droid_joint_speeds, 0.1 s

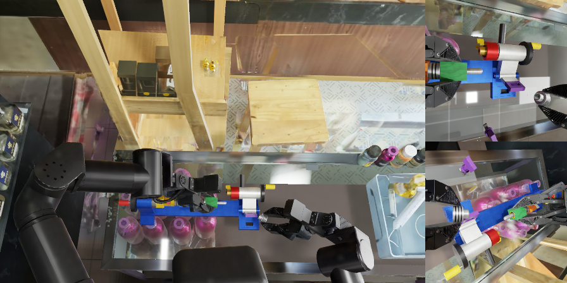R joints 24 -31 -5 -130 16 31 72, 300 -180 116, 21 62 -76, 95 -33 0, 27. L joints 83 148 52 -109 67 25 -9, 358 3 90, 0 -47 -88, -100 1 0, 30. Camera 52 12 1342, 39 -1 -92, 2 -100 2

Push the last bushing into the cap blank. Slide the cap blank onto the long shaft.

[-0.94, -0.26, 0.72, 0.22, 0.15, 0.73, 0.53, 1.00, 0.00, 0.00, 0.00, 0.00, 0.00, 0.00, 0.00, 1.00]
